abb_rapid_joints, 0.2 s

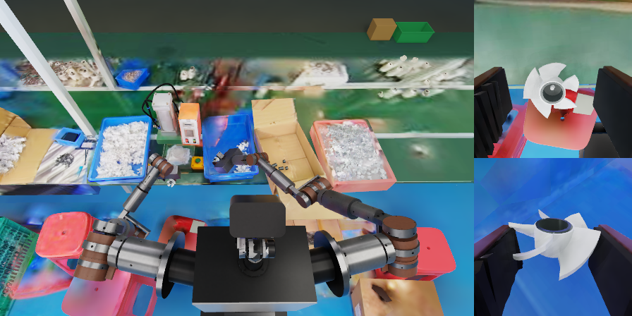R joints -44 106 75 -30 29 35 -38, 597 139 50, 42 60 -68, 82 -57 0, 41. L joints -103 -76 112 -109 -13 105 -38, 492 390 46, 21 -1 -98, -1 -100 1, 50. Camera -189 49 1273, 55 -1 -84, -1 -100 1
T_ROB_R: MoveAbsJ [-43.9,106.2,74.8,-29.7,28.8,35.0,-37.8], vmax, fine, tool0;
T_ROB_R: g_MoveTo 41.0;
T_ROB_L: MoveAbsJ [-103.4,-76.1,111.6,-108.9,-13.1,104.6,-37.5], vmax, fine, tool0;
T_ROB_L: g_MoveTo 50.1;

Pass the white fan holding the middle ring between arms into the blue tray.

T_ROB_R: MoveAbsJ [-43.9,106.1,74.4,-30.0,28.3,34.9,-36.7], vmax, fine, tool0;
T_ROB_R: g_MoveTo 54.7;
T_ROB_L: MoveAbsJ [-102.6,-75.9,111.4,-109.2,-13.3,103.8,-37.4], vmax, fine, tool0;
T_ROB_L: g_MoveTo 49.3;
